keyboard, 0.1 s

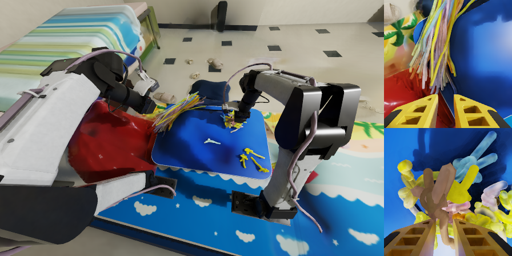R 198 521 305, -15 98 -13, 19 16 97, 16. L -203 352 288, 25 91 34, 82 0 -58, 15. Camera 562, -8 89 45, 100 8 0

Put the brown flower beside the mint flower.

R> x5
